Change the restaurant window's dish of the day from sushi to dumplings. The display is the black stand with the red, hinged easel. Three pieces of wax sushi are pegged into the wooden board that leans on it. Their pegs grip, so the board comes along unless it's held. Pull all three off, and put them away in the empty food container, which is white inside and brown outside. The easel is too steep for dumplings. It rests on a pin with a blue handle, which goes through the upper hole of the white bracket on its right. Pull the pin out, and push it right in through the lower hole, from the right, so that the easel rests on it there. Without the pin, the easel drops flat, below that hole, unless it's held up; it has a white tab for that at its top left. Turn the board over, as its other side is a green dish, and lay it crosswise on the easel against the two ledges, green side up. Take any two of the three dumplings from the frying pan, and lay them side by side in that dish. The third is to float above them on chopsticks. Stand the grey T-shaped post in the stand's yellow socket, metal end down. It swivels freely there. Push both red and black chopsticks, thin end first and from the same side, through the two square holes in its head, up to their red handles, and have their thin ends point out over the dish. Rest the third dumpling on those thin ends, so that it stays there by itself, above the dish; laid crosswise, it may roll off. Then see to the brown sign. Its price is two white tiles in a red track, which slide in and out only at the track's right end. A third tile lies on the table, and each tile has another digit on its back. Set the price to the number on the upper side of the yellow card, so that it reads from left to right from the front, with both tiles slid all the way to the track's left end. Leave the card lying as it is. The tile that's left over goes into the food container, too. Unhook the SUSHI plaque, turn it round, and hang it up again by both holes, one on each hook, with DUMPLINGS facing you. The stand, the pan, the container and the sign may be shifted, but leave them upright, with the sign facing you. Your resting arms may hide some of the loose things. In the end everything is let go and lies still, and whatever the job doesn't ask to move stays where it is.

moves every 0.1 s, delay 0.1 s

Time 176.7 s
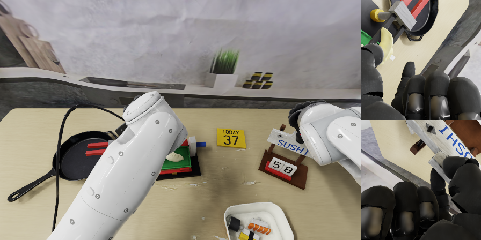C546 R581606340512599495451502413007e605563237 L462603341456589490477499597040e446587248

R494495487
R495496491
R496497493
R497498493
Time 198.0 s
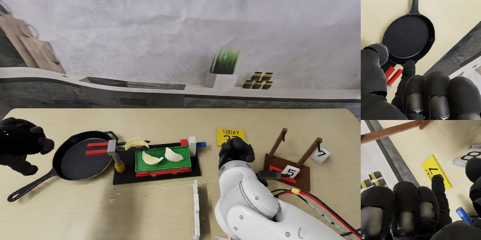C546 R541628332539591512485520403041e584584235 L412595314492600500499500600033e401587210

R501498504500517509500
R501497504499517509505
R501495505499517508500
R501495505497517508505
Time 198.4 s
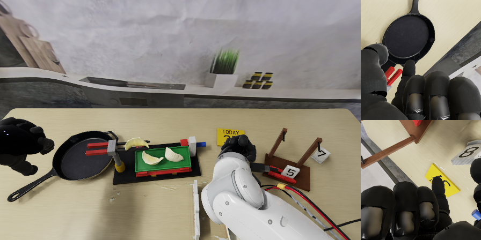C546 R541628332529596502459514410046e576587237 L412595314492600500499500600033e401587210

R501495504496516508500
R501494504495516508500
R501495504494516507500e474502511
R501495504497510504500e482502506
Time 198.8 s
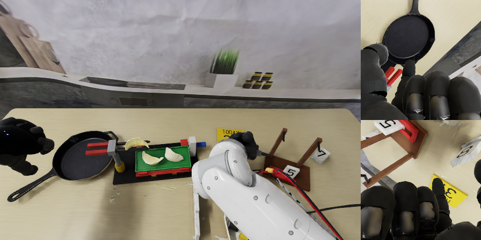C546 R541626333518598488439502421049e569588242 L412595314492600500499500600033e401587210

R501498502500503502500
R502499502
R501499501
hold
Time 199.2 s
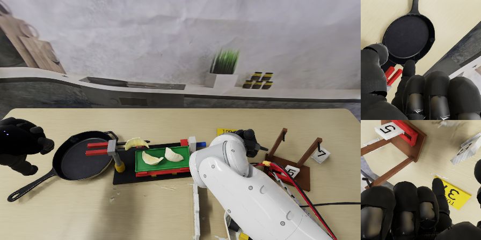C546 R541626333517598487437500423049e566589242 L412595314492600500499500600033e401587210

hold
R501498501
R501498501
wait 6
R501512499500503500500
R502525497499505500500
R502528495498503500500
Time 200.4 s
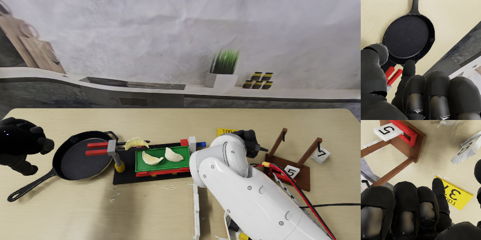C546 R542630333515598487434500425049e565589242 L412595314492600500499500600033e401587210

R502524496
R501522497e492505491
R501522496e491505492
R501514496499501500460
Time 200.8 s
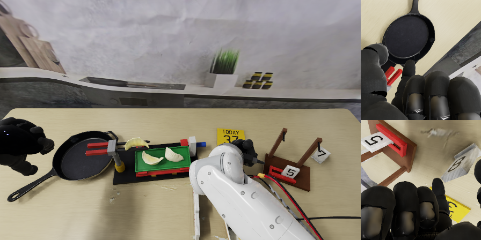C546 R542639332515598487433500425049e562590240 L412595314492600500499500600033e401587210

R501505498499501500460
R499501500500500500471
R500500500500500500471
R500500500500500500472
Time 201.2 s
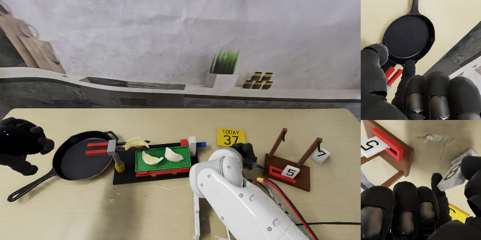C546 R543640332515598486433500426032e562591239 L412595314492600500499500600033e401587210

R500491500
R500481500
R500474501
R499473502
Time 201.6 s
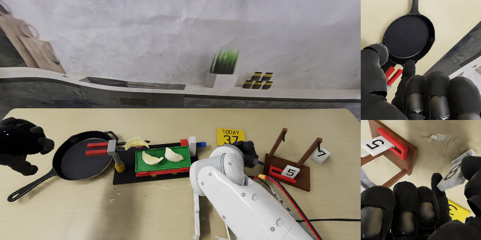C546 R543634331515598486433499426032e563591239 L412595314492600500499500600033e401587210

R499484502
R500494502e496501499
Re496502497
hold
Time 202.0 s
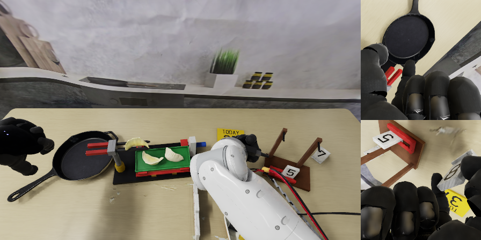C546 R543630332515598486433500426032e563590240 L412595314492600500499500600033e401587210

hold
hold
R508484499498492501490
R517470497496485502490
R524461499497483502490
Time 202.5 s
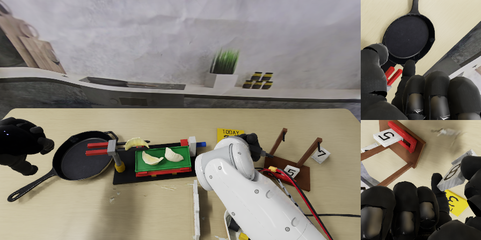C546 R546625331515597484442496419032e569589238 L412595314492600500499500600033e401587210

R522461498497483503490
R523464496499483502490
R524468495500483502490
R524477490500483501490
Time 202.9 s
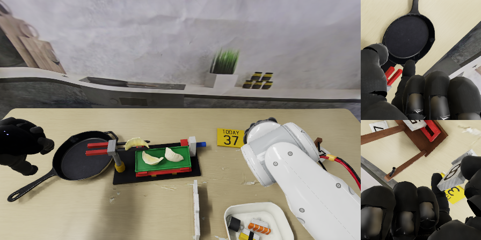C546 R554611329516597483466490407032e585584233 L412595314492600500499500600033e401587210

R525481488501483501490
R524488484502482501490
R524490483504483500490e533480462
R524496480504483500490e531476459
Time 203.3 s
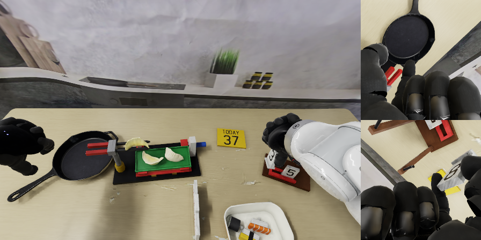C546 R563605323518598492493493401032e599576221 L412595314492600500499500600033e401587210

R523500480503483500490
R526505480503483499490
R525509480503483500490
R526519480501484500490
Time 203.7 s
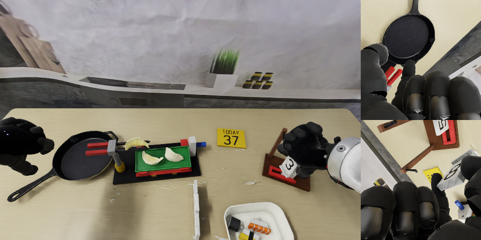C546 R571605316517599503520500402032e609565207 L412595314492600500499500600033e401587210

R528526482501484499490
R520520489500491499490
R517522491499494499490
R515527493500490499490
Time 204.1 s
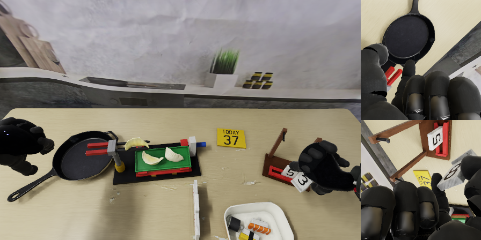C546 R578613312516598509538502408032e613558199 L412595314492600500499500600033e401587210

R520535490499489499490
R518536490499489499490
R517535490498491499490
R514529493499493499490
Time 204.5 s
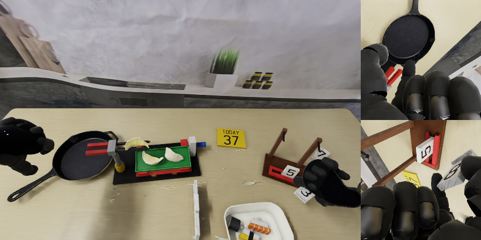C546 R584626308516598512553502415032e614556200 L412595314492600500499500600033e401587210

R511522495500494499490
R507518497500497499490
R505515499
R502513499499500500490
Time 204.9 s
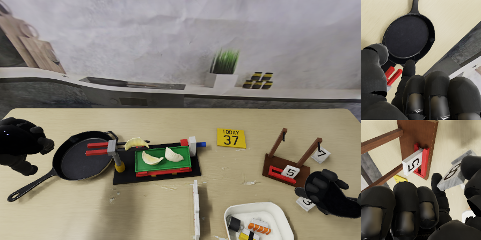C546 R587634307516598513558501418032e614556203 L412595314492600500499500600033e401587210

R501508499
R500506500
R500507500
R501509500
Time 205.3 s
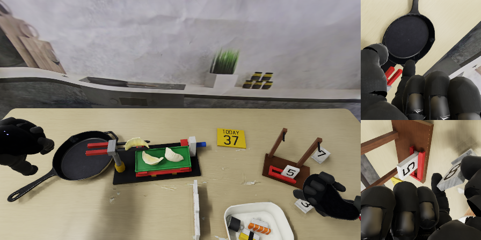C546 R587637307516598512558501418032e613558203 L412595314492600500499500600033e401587210

R501509500
R500508500
R500505500
R501503500500500500526
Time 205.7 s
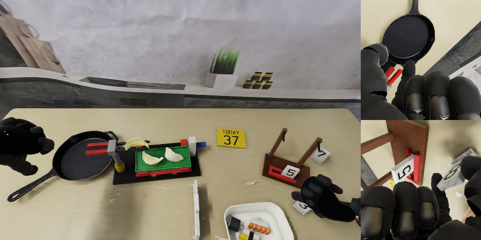C546 R587639307516598512558501418032e613560204 L412595314492600500499500600033e401587210

R501501500500500500526
R500501500500500500518
hold
hold
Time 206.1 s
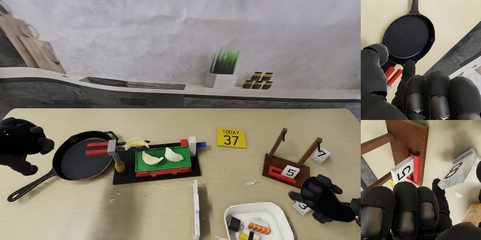C546 R588639307516598512558501418051e613559204 L412595314492600500499500600033e401587210

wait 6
R499485500
R498469501500501499500
R494467500502506494500
R489475496502511490500
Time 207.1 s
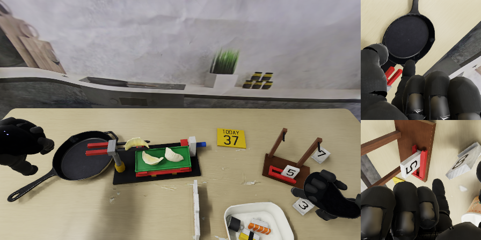C546 R588631308521597512553499415051e614556201 L412595314492600500499500600033e401587210

R484483493501512490494
R484486496502511490494
R486491501502512490495
R487495504502512490500
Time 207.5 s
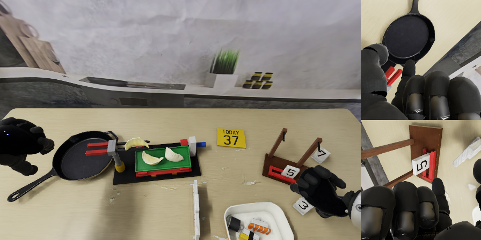C546 R584626306539592508535493407046e612559198 L412595314492600500499500600033e401587210

R487497510502512490500
R487499513502512490500
R487499515502511490494
R488500515502512490494
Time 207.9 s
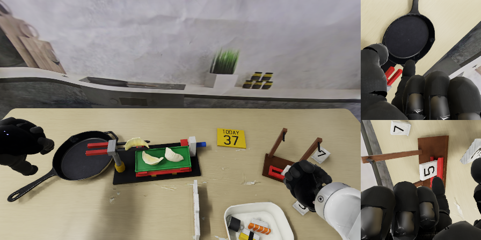C546 R581626310555584501515491402041e605570203 L412595314492600500499500600033e401587210

R491502516502512489500
R491504517502512490500
R492505519501513490495
R493507521501513489495
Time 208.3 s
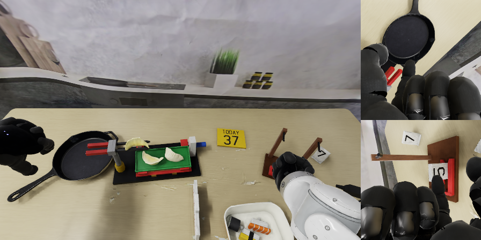C546 R578627318569572490492494400035e592583216 L412595314492600500499500600033e401587210

R495509524501512490494
R497510523501510492500
R499508520501508493500
R500507515500506494500
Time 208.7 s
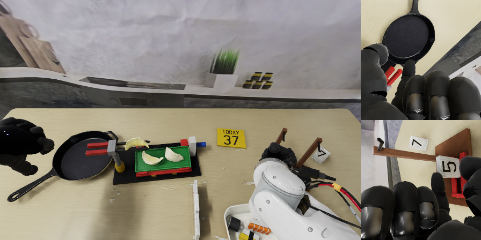C546 R577630327575564482478498402030e581588227 L412595314492600500499500600033e401587210

R501507512500505496500
R501505510500504497500
R501504508500504497500
R501503507500503497500
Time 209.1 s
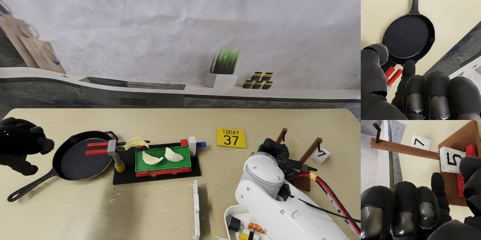C546 R577632331577560478473499404030e575589233 L412595314492600500499500600033e401587210

R501503506500503497500
R501503506500503498500
R500504507500503498500
R501502505
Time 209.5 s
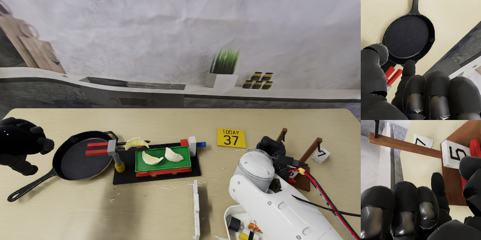C546 R577633333578558476469501405030e573589236 L412595314492600500499500600033e401587210

hold
hold
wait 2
R509505495500504499500
R517509490500508499500
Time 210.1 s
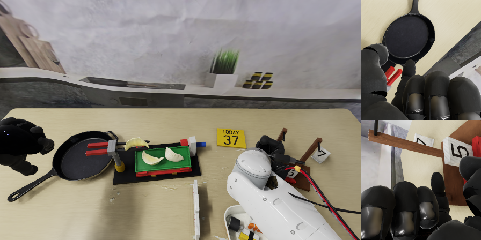C546 R578634333578557474467501406030e572589237 L412595314492600500499500600033e401587210

R520511490500506500500
R518510492
R511507494500501500471
R504503497499501500471
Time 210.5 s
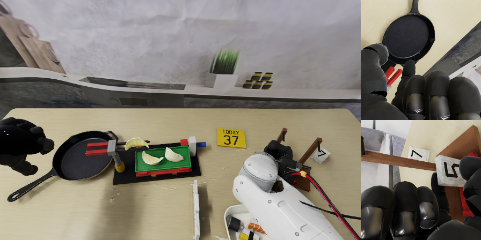C546 R585638330576557470462502407006e573589236 L412595314492600500499500600033e401587210

hold
hold
hold
R509500496
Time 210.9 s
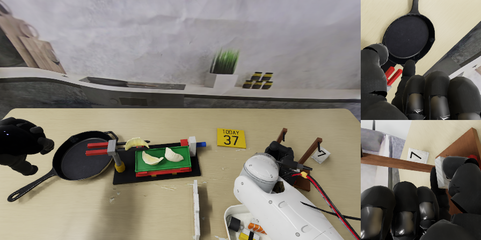C546 R585638330576557469462501407006e574589235 L412595314492600500499500600033e401587210

R517500492
R515500493
R513500494
R511500494
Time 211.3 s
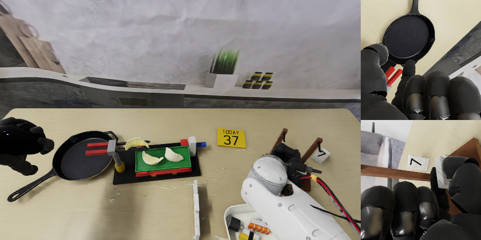C546 R590638328576557469462501408006e576589233 L412595314492600500499500600033e401587210

R513500494
R507500497
R507500497
R509500496
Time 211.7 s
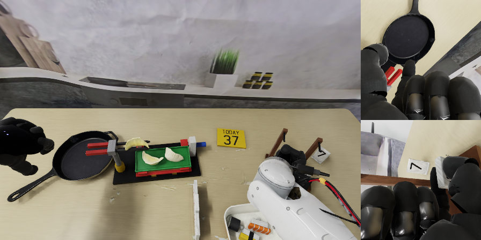C546 R592638327576557470462501407006e579588231 L412595314492600500499500600033e401587210

R511500495
R510500495
R507500497
R506500498
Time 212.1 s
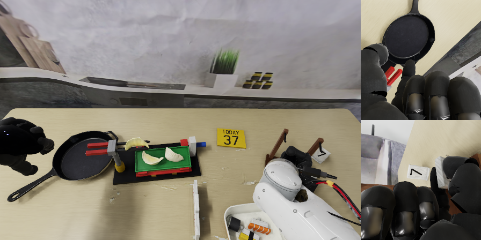C546 R596638325576557469462501408006e581588230 L412595314492600500499500600033e401587210

R504500498
hold
hold
hold
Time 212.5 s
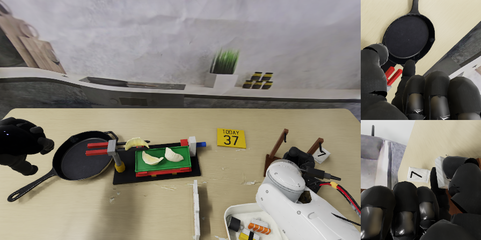C546 R597637324576557469462501408006e583587227 L412595314492600500499500600033e401587210

hold
R498486492
R497473483
R494466480502499504497
R490467480503499508498
R486470483504500513497
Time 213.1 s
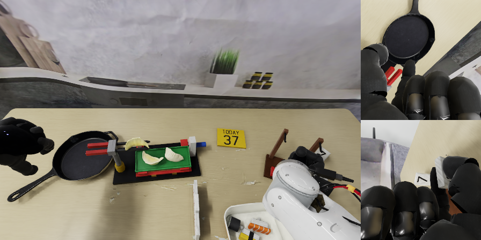C546 R595626317573562470462500408006e587586221 L412595314492600500499500600033e401587210

R483474485504500516498
R485478487505499517497
R485482488505499517497
R485486488505500517497
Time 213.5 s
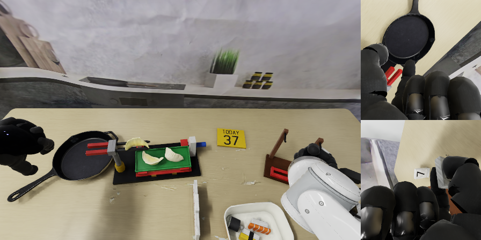C546 R587617310552582475464494407006e591585212 L412595314492600500499500600033e401587210

R485489489505500517497
R486493488504500517497
R486495488504500517497
R486497488504500517497
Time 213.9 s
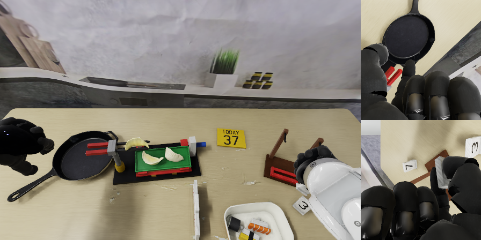C546 R580615306532593479466491406006e591584205 L412595314492600500499500600033e401587210

R486499487504501517497
R486500487504501517497
R486500487504500517497
R486501487504500517497
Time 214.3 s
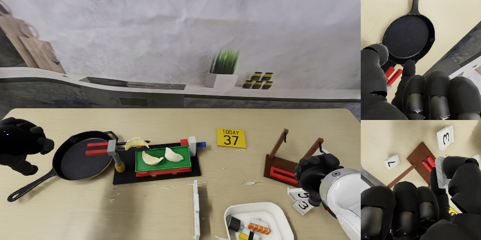C546 R572615301503599486470487405006e588584193 L412595314492600500499500600033e401587210

R487502487504501517497
R487506487504501517498
R487508487504500517498
R486513486503500517498
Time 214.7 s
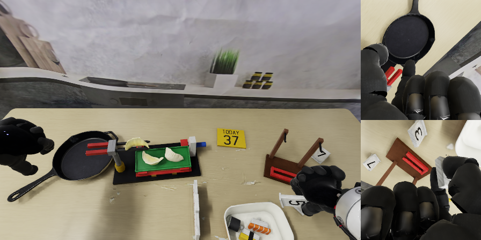C546 R566617297480598492474486404006e583583184 L412595314492600500499500600033e401587210

R487517486503501516498
R487522485502500517498
R486525485502500517498
R492527489501501512498
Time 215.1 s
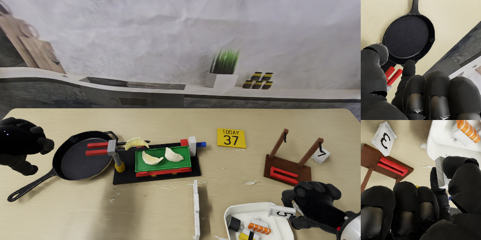C546 R560624292456590497478486403006e578581175 L412595314492600500499500600033e401587210

R495526493500500507498
R496521495500500505498
R497514496
R498512498
